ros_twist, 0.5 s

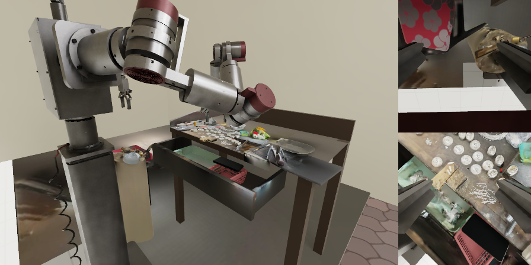R 478 -213 273, 40 35 -85, 66 -75 0, 72. L 323 466 259, 2 -1 -100, -1 -100 1, 82. Camera -225 -849 517, 65 70 -31, 73 -68 -1

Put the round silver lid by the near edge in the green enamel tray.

right_twist: {linear: {x: 0.050, y: 0.189, z: -0.113}, angular: {x: 0.00, y: -0.01, z: 0.90}}
right_gripper: {position: 0.032}
left_twist: {linear: {x: 0.000, y: 0.000, z: 0.000}, angular: {x: 0.00, y: 0.00, z: 0.00}}
left_gripper: {position: 0.082}
